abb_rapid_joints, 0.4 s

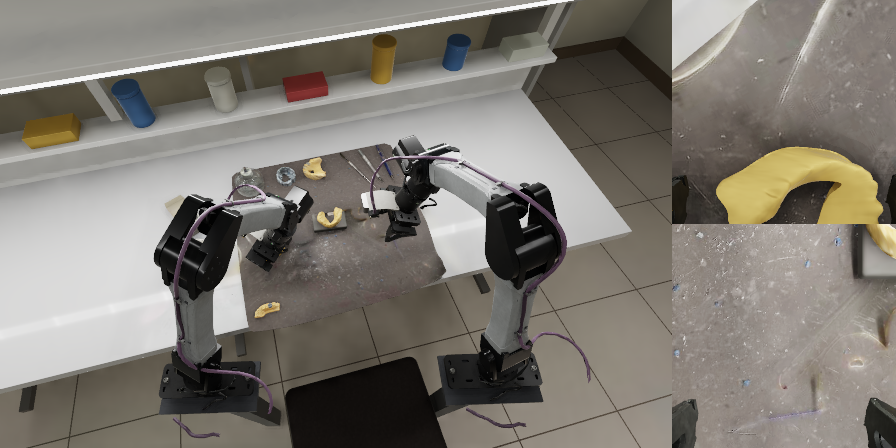R joints 21 112 86 -58 -24 -74, 338 -104 111, -6 41 -91, 99 11 -2, 76. L joints -29 115 67 -43 -25 -92, 329 207 22, 19 37 -91, 89 -46 0, 89. Camera -146 23 908, 52 0 -85, -3 -100 -1
T_ROB_R: MoveAbsJ [21.3,112.3,86.2,-58.0,-23.8,-73.5], vmax, fine, tool0;
T_ROB_R: g_MoveTo 75.9;
T_ROB_L: MoveAbsJ [-29.0,115.1,67.4,-43.2,-24.6,-91.9], vmax, fine, tool0;
T_ROB_L: g_MoveTo 89.0;

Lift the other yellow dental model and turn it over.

T_ROB_R: g_MoveTo 76.8;
T_ROB_L: MoveAbsJ [-29.0,115.9,67.5,-42.4,-24.6,-91.2], vmax, fine, tool0;
T_ROB_L: g_MoveTo 89.6;
